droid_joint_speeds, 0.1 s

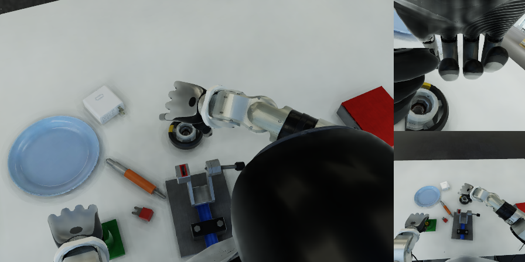R joints -48 -21 51 22 -66 -11 30, 364 -4 51, 14 -15 -98, -66 -75 2, 80, tips -15 -45 139, -18 -143 132, 5 -76 88, 19 -80 85, 30 -85 75. L joints 28 47 -16 -47 71 36 -44, 191 208 53, -1 0 -100, 100 9 -1, 38, tips -4 71 136, -5 122 135, 7 79 84, 22 81 85, 36 82 77. Camera -32 94 714, 48 -14 -86, -27 -96 0

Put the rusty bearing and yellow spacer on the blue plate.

[0.00, -0.02, -0.01, -0.02, 0.01, -0.01, 0.01, 0.00, 0.000, 0.000, 0.000, 0.000, 0.000, 0.000, 0.000, 0.000, 0.000, 0.000, 0.000, 0.000, 0.000, 0.000, 0.000, 0.01, -0.04, -0.04, 0.11, 0.00, -0.03, 0.13, 0.58, 0.000, 0.000, 0.000, 0.000, 0.000, 0.000, 0.000, 0.000, 0.000, 0.000, 0.000, 0.000, 0.000, 0.000, 0.000]
